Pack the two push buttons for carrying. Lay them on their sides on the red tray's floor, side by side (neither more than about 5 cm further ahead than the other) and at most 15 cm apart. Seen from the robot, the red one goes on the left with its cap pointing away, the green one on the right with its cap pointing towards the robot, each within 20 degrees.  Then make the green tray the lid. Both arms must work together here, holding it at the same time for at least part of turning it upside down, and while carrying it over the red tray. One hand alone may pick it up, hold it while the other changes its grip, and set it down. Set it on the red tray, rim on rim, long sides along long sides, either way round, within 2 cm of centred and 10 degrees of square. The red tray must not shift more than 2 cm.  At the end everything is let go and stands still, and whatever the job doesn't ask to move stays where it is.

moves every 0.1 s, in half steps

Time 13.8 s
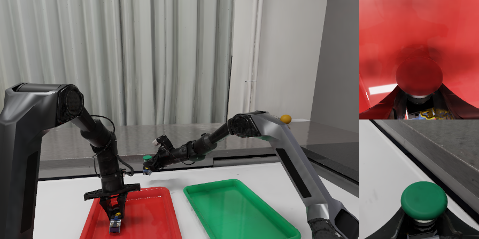C511 R460582443414538534537499593026 L451599381512598482599490514026

L502502472486502499490
L501502476488502500490
L502500480492502500490
L501498486
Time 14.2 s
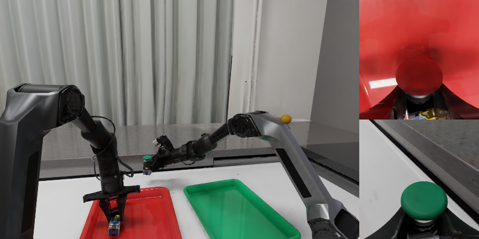C511 R460582443414538534537499593026 L452600379512597478599491514026

L502498490
L502498492
L501498494
hold
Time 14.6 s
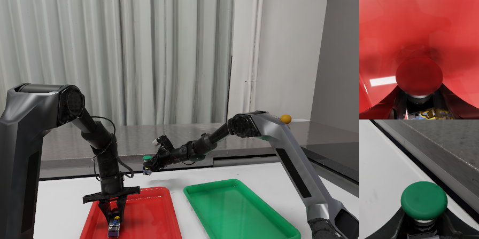C511 R460582443414539534537499593026 L452600378512596477599491514026

hold
hold
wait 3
L499498504500500500532
L499498504500500500532
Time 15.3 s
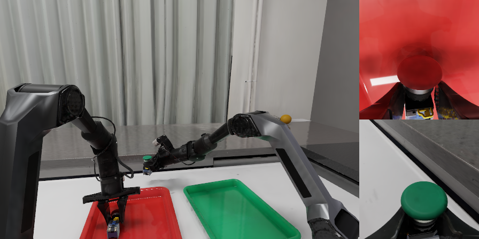C511 R460582443414539534537499593026 L452600378512596476599491514041

L499498504500500500526
L499498504502500498506
L501498504
L501498504
L499498504
L499498504
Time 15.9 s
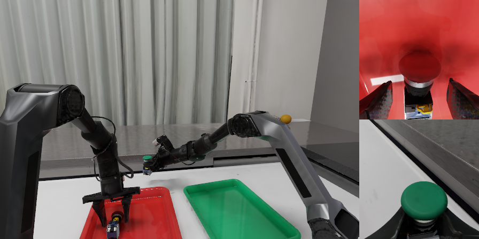C511 R460582443414539534537499593026 L452600377512596476599491513057

hold
R500502498505498497490 L501492504504500501500
R499502494509498494490 L502482502508500502500
R497502485519496486490 L500456502518498502500
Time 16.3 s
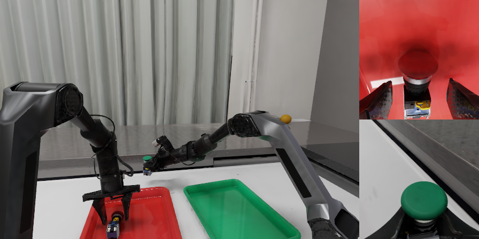C511 R460583442415540535536495593026 L452597378512597479599490513057

R497502477529494477490 L498436500526498503500
R495498473536492475490 L488426487531502506500
R495498473536492473490 L480426478535504509500
R496498481527494479490 L482450480527504508500
